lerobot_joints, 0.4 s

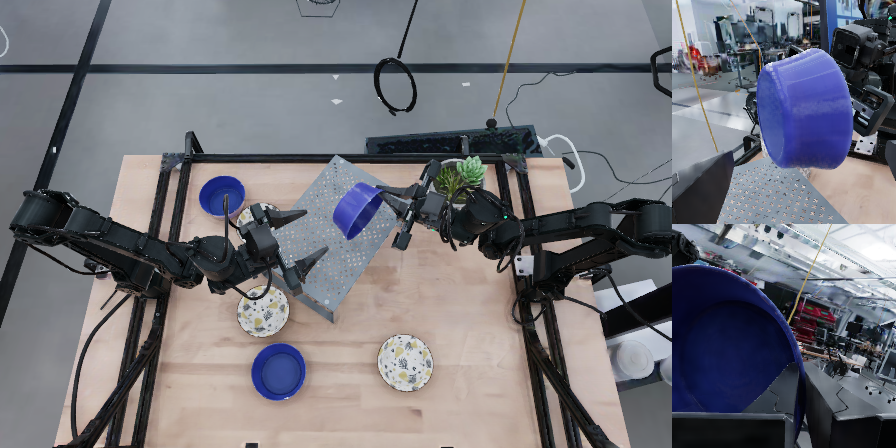R joints -9 78 28 61 7 -19, 110 -73 297, 34 92 21, 87 -39 31, 3. L joints -9 77 39 39 -40 3, 26 55 288, 48 -88 0, -88 -48 0, 81. Camera -300 -5 1033, 42 2 -91, 1 -100 -1
{"right_j1.pos": -9.3, "right_j2.pos": 77.5, "right_j3.pos": 28.0, "right_j4.pos": 61.4, "right_j5.pos": 7.5, "right_j6.pos": -19.0, "right_grip.pos": 3, "left_j1.pos": -9.2, "left_j2.pos": 77.5, "left_j3.pos": 39.1, "left_j4.pos": 39.4, "left_j5.pos": -40.1, "left_j6.pos": 2.6, "left_grip.pos": 100}

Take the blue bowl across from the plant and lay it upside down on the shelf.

{"right_j1.pos": -9.3, "right_j2.pos": 77.5, "right_j3.pos": 28.0, "right_j4.pos": 61.4, "right_j5.pos": 7.5, "right_j6.pos": -19.0, "right_grip.pos": 0, "left_j1.pos": -5.5, "left_j2.pos": 87.5, "left_j3.pos": 44.8, "left_j4.pos": 43.6, "left_j5.pos": -36.5, "left_j6.pos": 2.2, "left_grip.pos": 100}
